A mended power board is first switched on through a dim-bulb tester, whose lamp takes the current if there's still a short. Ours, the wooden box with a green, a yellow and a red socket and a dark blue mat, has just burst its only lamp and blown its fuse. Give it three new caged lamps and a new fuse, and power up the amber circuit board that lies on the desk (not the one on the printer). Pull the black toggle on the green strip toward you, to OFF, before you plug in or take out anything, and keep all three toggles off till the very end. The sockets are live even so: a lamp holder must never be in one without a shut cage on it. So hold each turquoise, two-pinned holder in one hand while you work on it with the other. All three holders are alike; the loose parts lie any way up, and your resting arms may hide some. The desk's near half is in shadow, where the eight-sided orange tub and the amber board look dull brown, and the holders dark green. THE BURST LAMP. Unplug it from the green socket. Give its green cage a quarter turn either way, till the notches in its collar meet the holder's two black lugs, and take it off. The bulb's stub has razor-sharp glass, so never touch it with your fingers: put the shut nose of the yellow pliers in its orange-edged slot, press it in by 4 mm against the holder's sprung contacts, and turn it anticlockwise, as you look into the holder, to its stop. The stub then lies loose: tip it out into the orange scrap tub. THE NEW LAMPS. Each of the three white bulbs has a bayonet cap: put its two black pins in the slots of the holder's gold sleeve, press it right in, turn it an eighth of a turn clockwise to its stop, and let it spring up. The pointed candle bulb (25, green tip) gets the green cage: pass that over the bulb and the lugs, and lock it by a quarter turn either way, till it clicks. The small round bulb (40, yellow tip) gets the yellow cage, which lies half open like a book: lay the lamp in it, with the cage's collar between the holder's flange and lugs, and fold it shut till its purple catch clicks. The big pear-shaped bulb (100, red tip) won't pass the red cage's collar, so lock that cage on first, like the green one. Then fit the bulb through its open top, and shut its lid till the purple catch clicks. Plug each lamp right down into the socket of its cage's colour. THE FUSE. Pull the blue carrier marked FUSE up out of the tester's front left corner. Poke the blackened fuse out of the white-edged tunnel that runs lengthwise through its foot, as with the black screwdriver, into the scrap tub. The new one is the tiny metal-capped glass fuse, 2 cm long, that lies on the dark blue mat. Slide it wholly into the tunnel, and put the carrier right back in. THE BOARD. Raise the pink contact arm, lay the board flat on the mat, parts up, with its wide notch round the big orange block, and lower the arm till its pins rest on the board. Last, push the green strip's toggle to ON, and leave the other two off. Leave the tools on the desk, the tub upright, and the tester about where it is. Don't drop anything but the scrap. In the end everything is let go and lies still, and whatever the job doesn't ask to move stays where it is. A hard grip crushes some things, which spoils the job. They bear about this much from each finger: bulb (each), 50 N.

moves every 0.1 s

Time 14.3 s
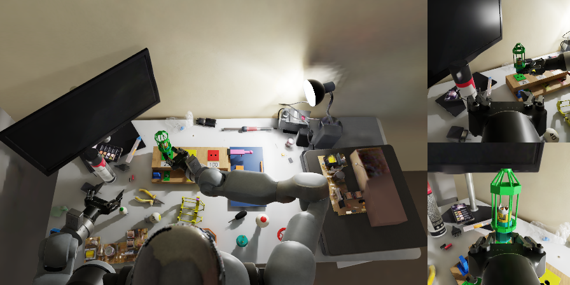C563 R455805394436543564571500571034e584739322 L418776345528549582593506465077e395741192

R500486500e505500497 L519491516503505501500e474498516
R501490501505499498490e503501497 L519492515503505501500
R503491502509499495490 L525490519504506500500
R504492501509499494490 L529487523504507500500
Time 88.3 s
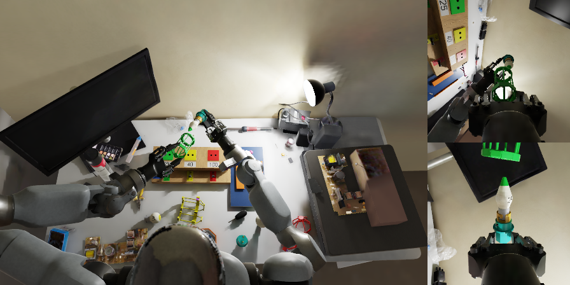C563 R495771418441485579544411516034e580773278 L478752369568526568476419554053e359676293

L491492510506500499490e503494503
L497501510e510490514
L504502510
L503503511
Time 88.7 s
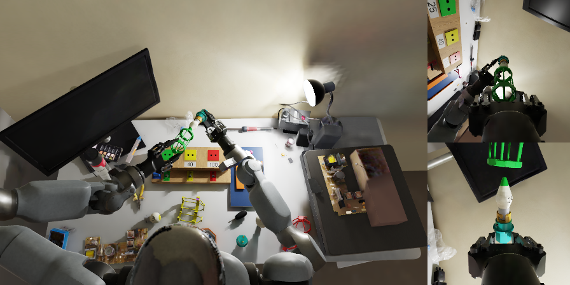C563 R494771418441485579544411516034e580773278 L477752373568524569476418552053e361674295

L503503509
L503501508e511494516
L502501507e512492516
L501502507501500500490
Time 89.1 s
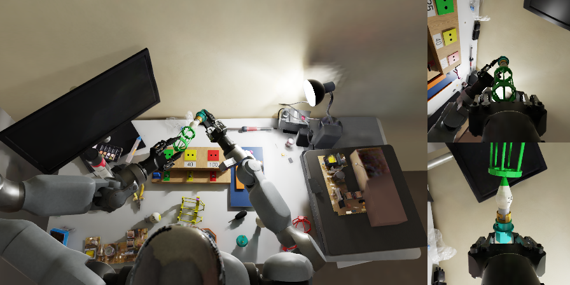C563 R494771418441485579544411516034e580773278 L478753375569523569476418552053e365672301

L501502508
L502502507
L501499504e506496508
L500499502e505496505
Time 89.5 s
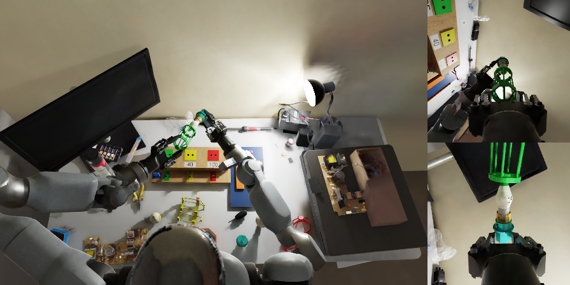C563 R494771418441485579544411516034e580773278 L479753377569523569475418552053e367671304

hold
L499499502
L499499502
hold
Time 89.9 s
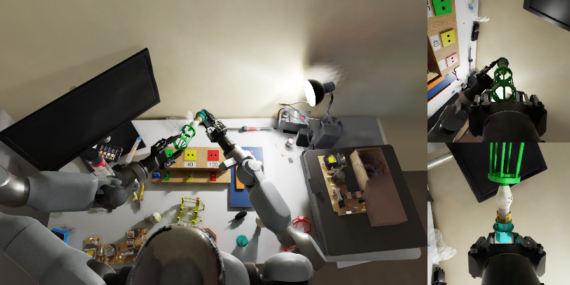C563 R494771418441485579544411516034e580773278 L479753377568523569476418551053e368671304

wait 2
L503502507
L506504513501500501490
L508506516
L508508517
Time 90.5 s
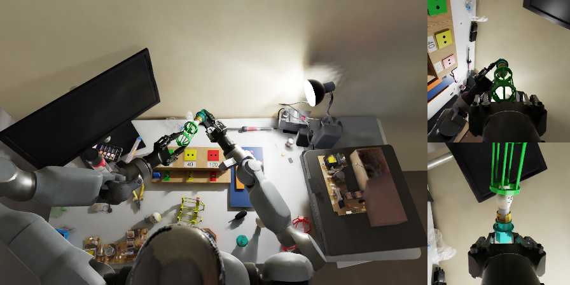C563 R494771418441485579544411516034e580773278 L481755382568523569476417551053e371672309

L509508518
L509508518e516501518
L509507518e516502517
L508508517
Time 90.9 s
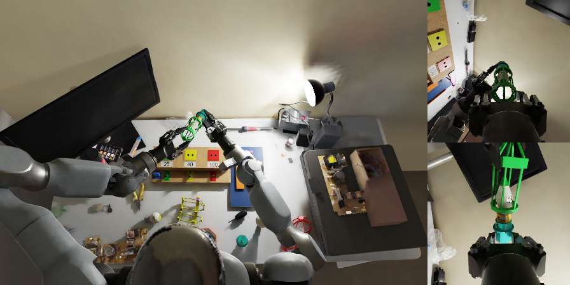C563 R494771418441485579544411516034e580773278 L485758389568523570476417551053e377673315

L505505511
L505504509
L507504509
L506503506
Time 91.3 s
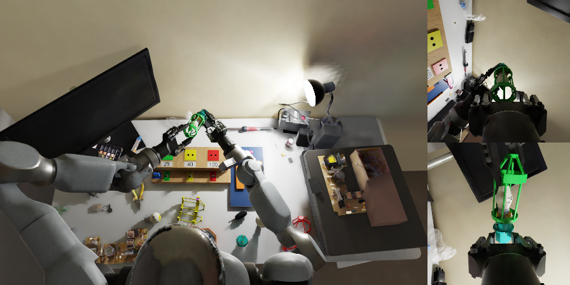C563 R494771418441485579544411516034e580773278 L487760393568523570476417550053e379674319

L503503504
L503503504
L501503503
L498503503
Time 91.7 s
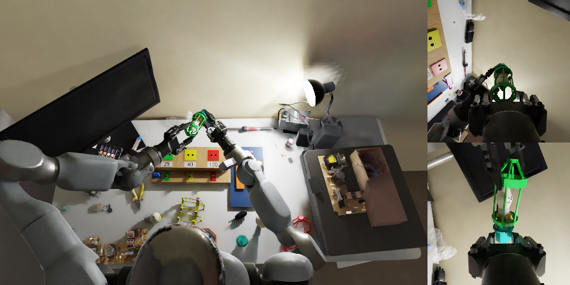C563 R495771418441485579544411516034e580773278 L488760394568523569476417551053e380675320

L498503503
L499503503
L500503505
L502502507
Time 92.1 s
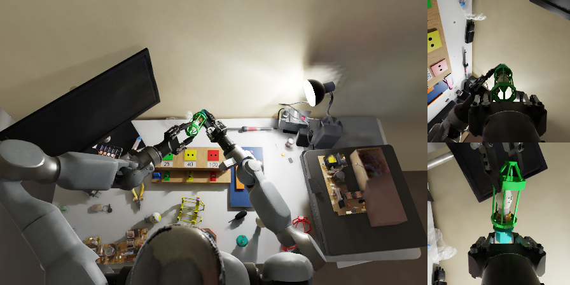C563 R495771418441485579544411516034e580773278 L488761395569523569476417551053e381675320

L501502506
L500501503
hold
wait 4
L499502504501503498490
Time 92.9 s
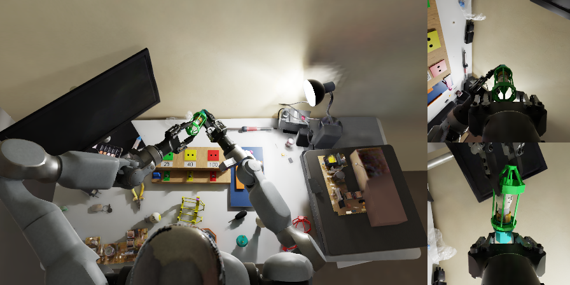C563 R495771418441485579544411516034e580773278 L488762396569522569476417551053e382676321

L499503506501505497490
L498505507502506497490
L498505506502506497490
L498504505501504498490
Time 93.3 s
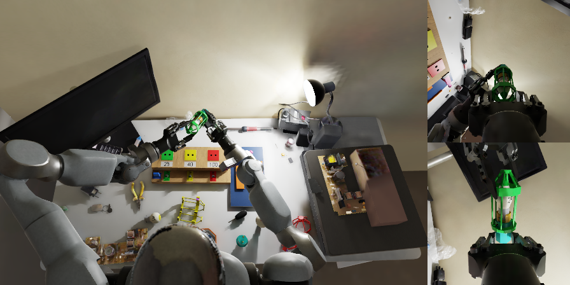C563 R495771418441485580544411516034e580773278 L488763398575517563476417551053e382680322

L498502503497498493490
R498499498 L498500502493494487490
R498499498 L498499501492492484490
R498498498 L498499501492492484490
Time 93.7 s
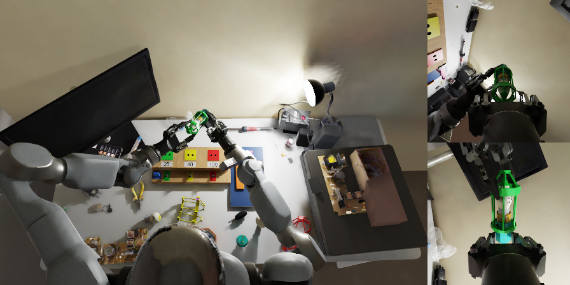C563 R495771418441485580544411516034e580773278 L488763398573510567459428556053e381686322

R498498498 L498499501492492483490
R498498498 L498498501492493483490
R498498498 L498499501492493483490e491527493
R498498498 L498498501492492484490e489529491
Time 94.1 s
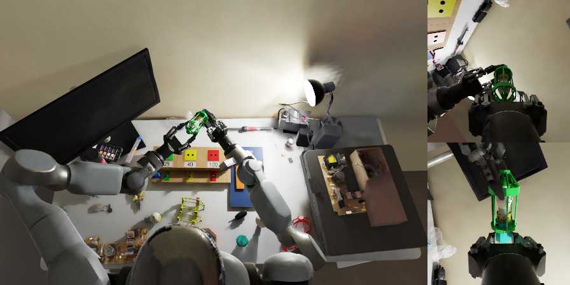C563 R495771418441485580544411516034e580773278 L488763398567502574438447558053e379696322

R498498498 L498498501491492483490
R498498498 L498498501491492483490
R498499499 L498499501492492484490e494528492
R498499499 L498499501492492484490e493532489
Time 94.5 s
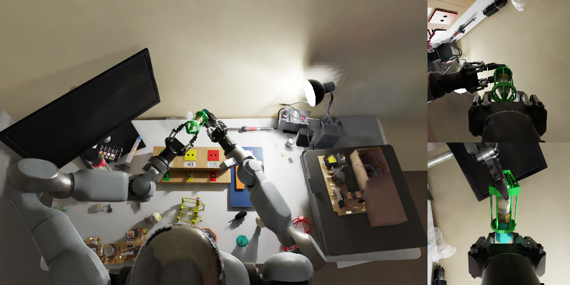C563 R495771418441485580544411516034e580773278 L488763398559497581422471556053e378706320

R497499498 L497499501491493483490
R498499498 L497498501491493483490
R498499499 L498499501492492484490e498530489
R498499499 L499499501492492484490e497535485
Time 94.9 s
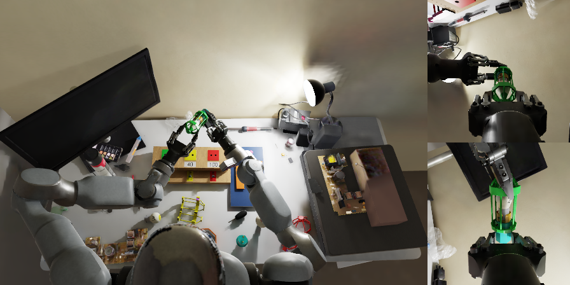C563 R495771418441485580544411516034e580773278 L488762399549495587413497549053e377716317

R498499499 L497499501492492483490
R498499498 L497498501492492483490
R498499499 L498499501491492483490e502528488
R498499499 L498499501492493483490e501533483
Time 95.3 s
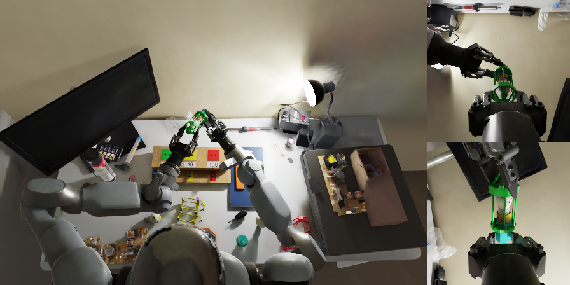C563 R495771418441485580544411516034e580773278 L487762399540496592411521540053e378726313

R498499499 L497498500492493483490
R498499499 L497498500492492483490
L497497499495495490490e502522486
L496496497499498497490e496517482
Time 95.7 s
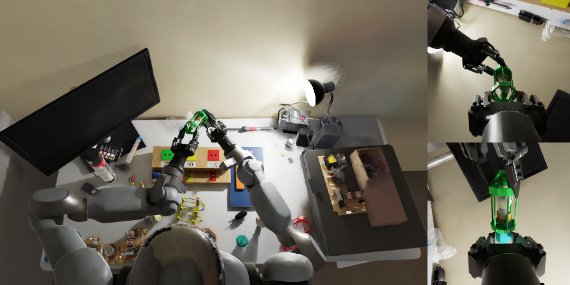C563 R495771418441485579544411516034e580773278 L486762399531499595414542528053e380736308

L496495496
L498497498
R503501501 L499497499e497503494
R503502501 L499498499e497503494
